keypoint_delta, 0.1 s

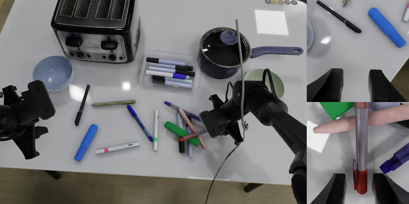R 196 675 225, -13 99 -6, -38 1 92, 26. L -274 508 181, 4 95 31, 38 27 -88, 25. Camera 692, 0 91 42, 100 0 0

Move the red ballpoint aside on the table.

R496507500499500506502500497 L500500500502501496498499504
